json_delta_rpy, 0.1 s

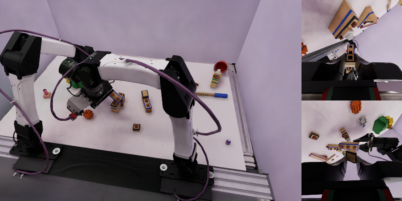R 191 49 202, 46 23 -86, 39 82 43, 31. L 288 76 123, -16 -78 -61, 63 -55 54, 31. Camera -346 -219 727, 70 11 -71, 15 -99 0

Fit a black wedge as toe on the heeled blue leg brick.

{"right": {"position": {"x": 1.8, "y": 1.3, "z": -2.7}, "rotation": {"roll": -0.1, "pitch": 0.0, "yaw": 0.2}, "grip": 0.20}, "left": {"grip": 0.21}}
